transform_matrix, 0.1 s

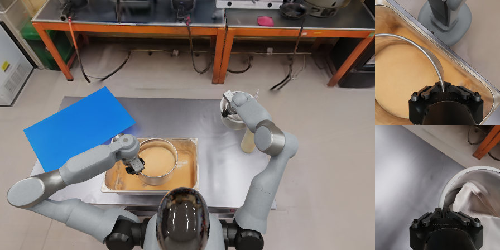R 680 -216 212, 38 12 -92, 57 -81 13, 6. L 297 247 222, -1 0 -100, -65 76 1, 8. Camera -94 -15 1304, 54 2 -84, 2 -100 0
right matrix: 0.729 0.567 0.384 0.680 0.570 -0.813 0.118 -0.216 0.379 0.133 -0.916 0.212; gripper: 0.006
left matrix: -0.763 -0.646 -0.008 0.297 -0.646 0.763 0.002 0.247 0.005 0.007 -1.000 0.222; gripper: 0.008

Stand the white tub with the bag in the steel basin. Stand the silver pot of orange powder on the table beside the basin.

right matrix: 0.728 0.566 0.386 0.680 0.571 -0.813 0.116 -0.215 0.380 0.136 -0.915 0.219; gripper: 0.000
left matrix: -0.763 -0.646 -0.005 0.298 -0.646 0.763 0.002 0.247 0.002 0.005 -1.000 0.229; gripper: 0.000
